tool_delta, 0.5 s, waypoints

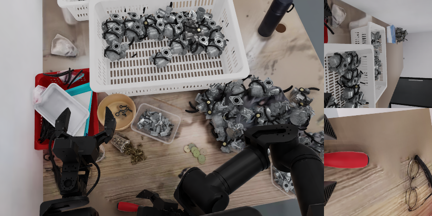R -81 977 -12, -61 79 8, 12 -1 99, 65. L -218 739 279, -4 24 97, 100 1 3, 108. Camera 999, 0 94 34, 100 0 0

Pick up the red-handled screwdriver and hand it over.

R500499501501500500435
